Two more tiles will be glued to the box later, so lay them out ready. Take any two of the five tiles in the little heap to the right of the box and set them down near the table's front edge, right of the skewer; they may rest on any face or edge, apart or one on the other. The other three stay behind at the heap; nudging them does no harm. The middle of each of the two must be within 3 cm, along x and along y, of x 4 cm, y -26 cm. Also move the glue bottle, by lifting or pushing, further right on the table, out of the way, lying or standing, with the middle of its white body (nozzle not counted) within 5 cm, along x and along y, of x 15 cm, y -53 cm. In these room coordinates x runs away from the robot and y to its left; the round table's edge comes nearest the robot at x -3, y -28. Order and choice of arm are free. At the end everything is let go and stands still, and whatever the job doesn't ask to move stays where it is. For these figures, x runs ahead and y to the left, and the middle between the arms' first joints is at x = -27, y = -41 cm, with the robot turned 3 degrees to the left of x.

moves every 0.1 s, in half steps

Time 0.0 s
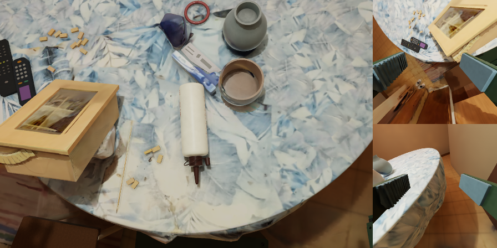C578 R595668255510537592593530478086e582686117 L396609277501595530565522428086e332591249

L509502501e503496502
R501504498 L537502502495500497500e517484511
R501504498 L570508503487500494500e532472521
L598514500482498491500e546458528
L621518493478494490500e560444532
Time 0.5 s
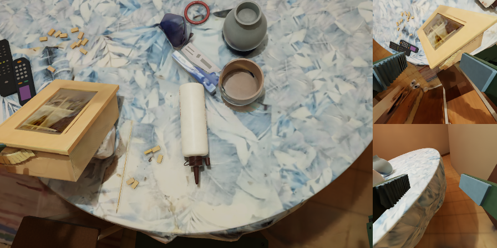C578 R595668255510537592593530478086e582686117 L411612276504598519567511427086e339584253

L635520488472490491500e575432532
L644524484471482493500e586422530
L646528486473474494500e594414524
L642530491474468495500e600412515
L636530501478460497500e604410506
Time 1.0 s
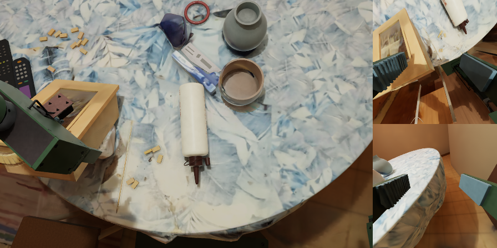C578 R595668255510537592593530478086e582686117 L444620272509600496580490441086e359567259

L625532513484452499500e608412496
L614528527492450497500e603420489
L596524544498450499500e596428481
L583518556504450498500e592434477
L568512561507454497500e580446473
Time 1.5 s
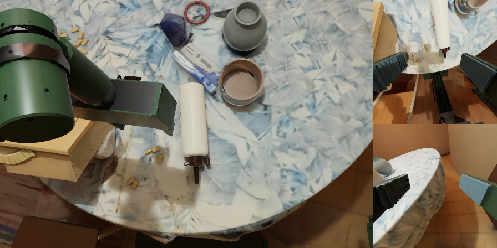C578 R595668255510537592593530478086e582686117 L473629281514599493598485488086e386546256

L552506560508462495500e566458476
L536500550508474495500e549470480
L520496532507484497500e528482487
L509496515506494499500e512492493
L505496508
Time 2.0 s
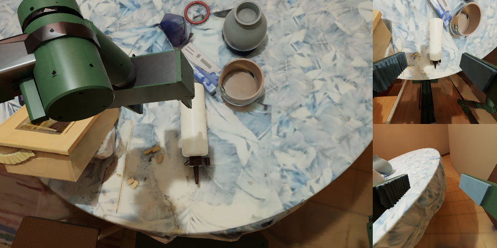C578 R595668255510537592593530478086e582686117 L480629289517598499598483505086e395541253

L503496507
L501496506
L501496506
L503498507
L502498504
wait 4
L506532502
L512564503
L518598505
L524618506
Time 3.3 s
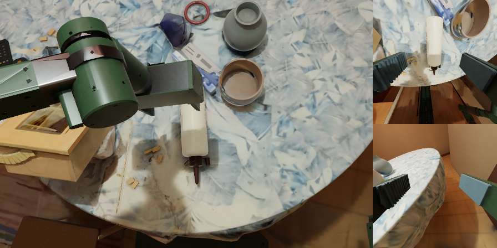C578 R595668255510537592593530478086e582686117 L483643291518598501598482505086e399546256

L522614503
L519600503
L512556500
L504514498
hold
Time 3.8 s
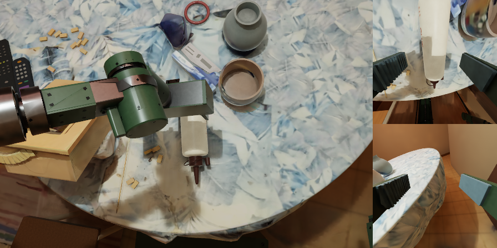C578 R595668255510537592593530478086e582686117 L486660291517599500598483505086e405555260

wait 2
L504526501
L509552501
L512566500
L513570499
L510554499
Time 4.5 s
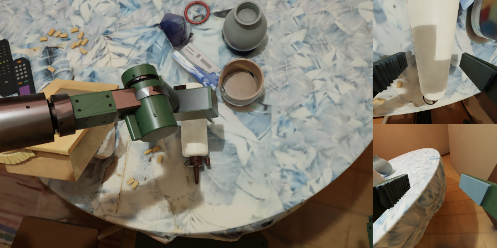C578 R595668255510537592593530478086e582686117 L489673291518598500598483505086e409561262

L506534499
L503516499
hold
hold
hold
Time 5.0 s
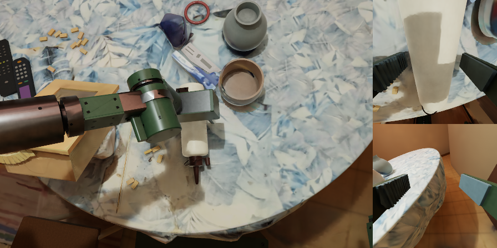C578 R595668255510537592593530478086e582686117 L489676291517598500598483505086e410563263

L500500500500500500460
L500500500500500500460
L500500500500500500460
L500500500500500500460
L500500500500500500460
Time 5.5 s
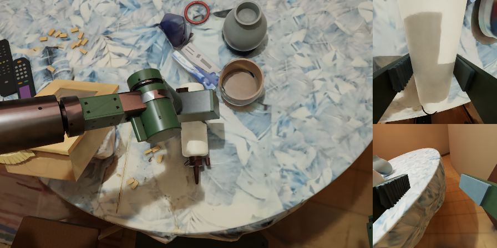C578 R595668255510537592593530478086e582686117 L489676291517598500598483505054e410563262

L500500500500500500460
L501500498500500500460
L500478486
L499458473
L513452447
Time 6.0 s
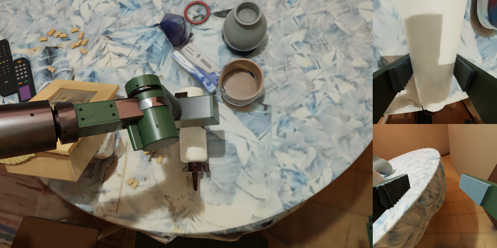C578 R595668255510537592593530478086e582686117 L489673288517599499599483504054e410560261

L532456423
L552474417
L564492420
L581500438
L594502454
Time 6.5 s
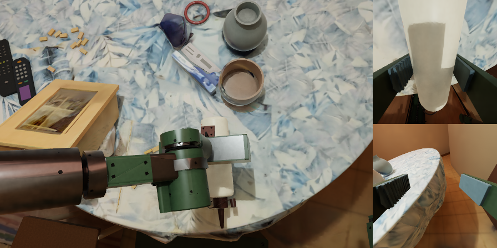C578 R595668255510537592593530478086e582686117 L505668268517599500598483505054e424553254

L601504466
L602508471
L581530479
L561550483e550566500
L531542489e523556508
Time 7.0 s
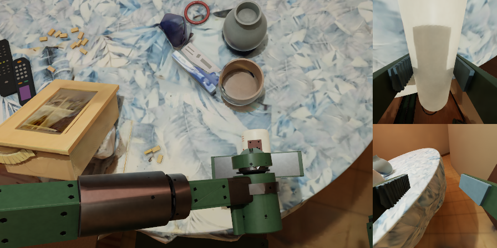C578 R595668255510537592593530478086e582686117 L526674262517599500598483505054e441563250

L508528495
L500512500
hold
hold
hold
L500500500500500500521
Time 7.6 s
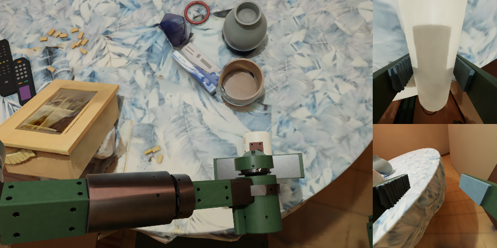C578 R595668255510537592593530478086e582686117 L527676262517599500598483505056e441566251

L500498500500500500521
L497476501500500500515
L491456499e477488509
L472426499e454466513
L454408496
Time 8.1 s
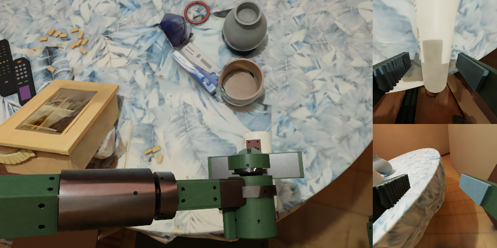C578 R595668255510537592593530478086e582686117 L523665262517599500598483504074e435562253

L434436495502530501500
L417478491505560503500
L416500490505568503500
L420504491505570503500
L424506491505568503500
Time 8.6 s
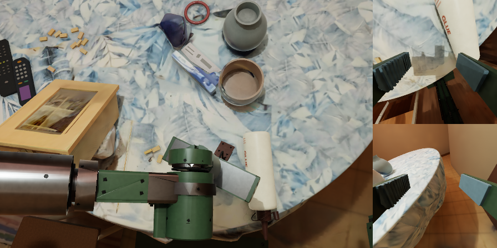C578 R595668255510537592593530478086e582686117 L503660259514599496586486450074e416558259

L429504492505568503500
L432504491505568503500
L432506491505568503500
L432506491505568503500
L432504491506568502500
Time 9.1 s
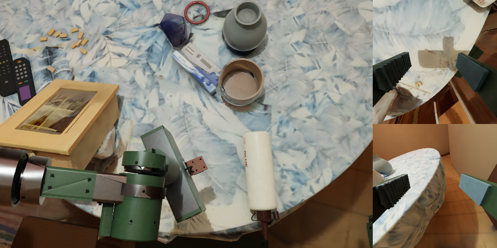C578 R595668255510537592593530478086e582686117 L485662257508600494537491407074e401563263

L432504491506568502500
L431504493507568504500
L429506492507570504500
L429506492505568503500
L422512492505568503500
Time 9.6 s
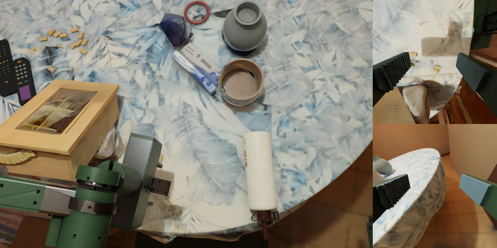C578 R595668255510537592593530478086e582686117 L466664254502600496471497404074e386566265

L420516491505568503500
L442540493505550503500
L464564496503532502500
L483542496500516500500
L494510498
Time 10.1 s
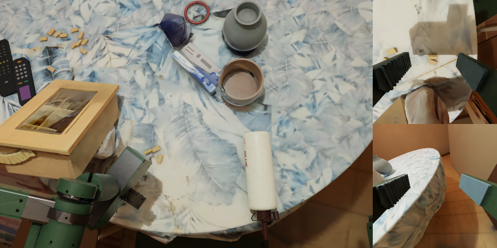C578 R595668255510537592593530478086e582686117 L454673252499600499441498420074e378573266

hold
hold
hold
L502512501500500500461
L502524501500498500461
L502532501500498500477
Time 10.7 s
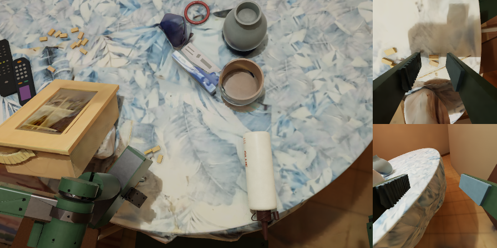C578 R595668255510537592593530478086e582686117 L455676253500600499441499419040e378574266

L502536501500498500495
L501530498
L501522498
L500514500
L500510500
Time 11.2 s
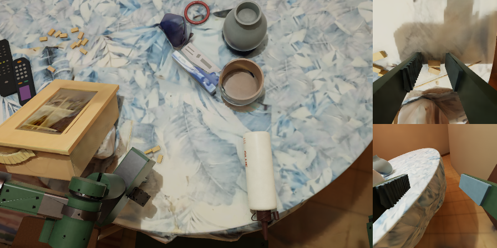C578 R595668255510537592593530478086e582686117 L455682253500600499442499419038e379578267

L500504500
hold
hold
hold
L500500500500500500463
L500500500500500500463
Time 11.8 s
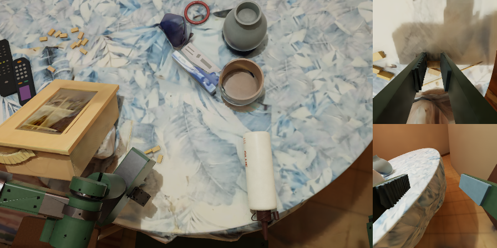C578 R595668255510537592593530478086e582686117 L455682253500600499442499419020e379578267

L500500500500500500479
L500500500500500500483
L500500500500500500483
L500500500500500500483
L504474493
L509446489
L509474468
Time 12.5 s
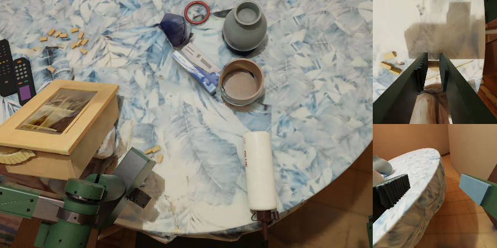C578 R595668255510537592593530478086e582686117 L457677252500600500442500418018e380575267

L503516445
L499530461
L501532491
L500520500
L500506500
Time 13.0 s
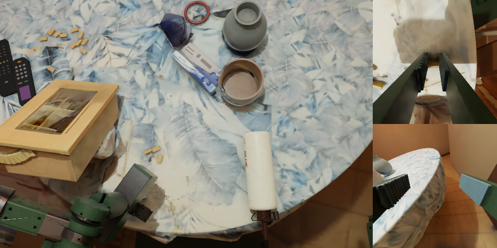C578 R595668255510537592593530478086e582686117 L456682245499600499442499419018e383577268

hold
hold
L500500500500500500533
L500498500500500500533
L500484500500502500524
L500472500500506500500
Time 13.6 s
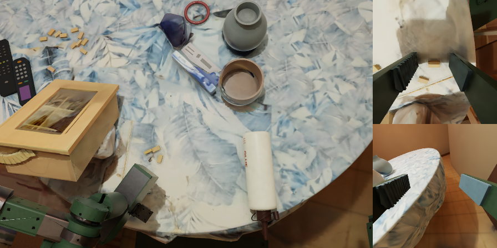C578 R595668255510537592593530478086e582686117 L457680245500600499441499419050e382576267

L493458514500526500500
L486448532500546500500
L481466547500544500500
L477488554502538501500
L485498531500520500500
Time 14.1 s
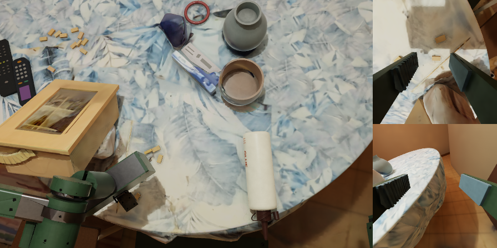C578 R595668255510537592593530478086e582686117 L453672255500600500417500445050e376572265

L496500507
hold
hold
hold
L498518499500498500481
L498536499500496500481
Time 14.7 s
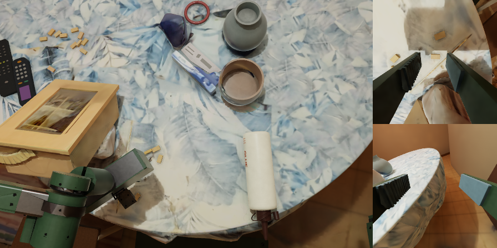C578 R595668255510537592593530478086e582686117 L452675255500600499417499444037e375574266

L499542497500494500492
L499542497500494500500
L499530497
L498516499
L500506500
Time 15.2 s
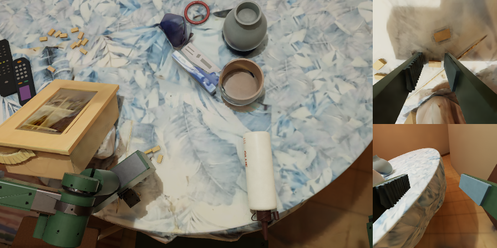C578 R595668255510537592593530478086e582686117 L452682255500600499419499441034e376578267

hold
hold
hold
L500500500500498500467
L500500500500498500467
L500500500500500500483
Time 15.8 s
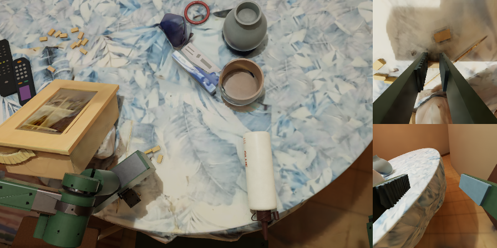C578 R595668255510537592593530478086e582686117 L452682255499600499419499441018e377578267

L500500500500500500483
L500500500500500500483
L501478498
L502456497
L521454468
L539464437
L537506436
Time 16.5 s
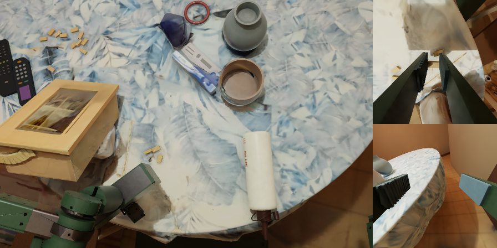C578 R595668255510537592593530478086e582686117 L457675246500600499420500441018e381573266

L529542452
L515544474
L505532492
L501516498
hold
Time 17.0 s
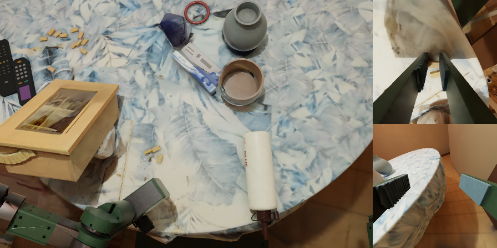C578 R595668255510537592593530478086e582686117 L460682241499600499419499441018e388577268

hold
hold
L499498502500500500533
L500498500500500500533
L500482500500500500523
L500468500
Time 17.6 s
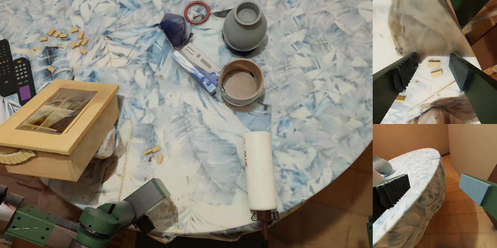C578 R595668255510537592593530478086e582686117 L460680241500600499419499441051e388575267

L507438497
L510416492
L515416488
L519426486
L511458490
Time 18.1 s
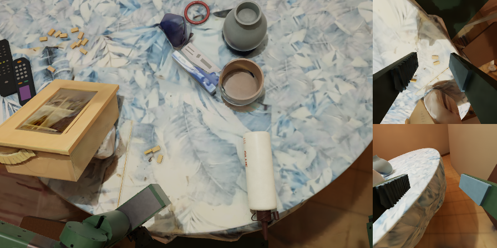C578 R595668255510537592593530478086e582686117 L463662239500600499419500441051e388564264

L504488498
hold
hold
hold
hold
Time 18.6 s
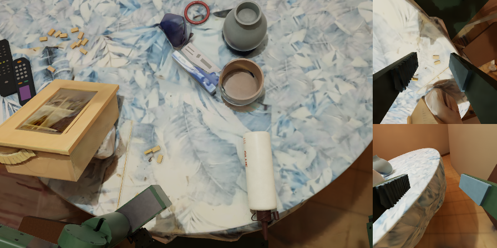C578 R595668255510537592593530478086e582686117 L464661239500600500419500441051e389562264

hold
hold
hold
hold
hold
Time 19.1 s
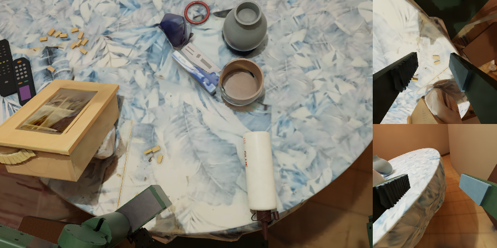C578 R595668255510537592593530478086e582686117 L464661239500600500419500441051e389562264

hold
hold
hold
hold
hold
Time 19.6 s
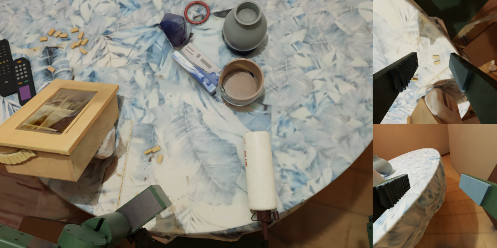C578 R595668255510537592593530478086e582686117 L464661239500600500419500441051e389562264

done
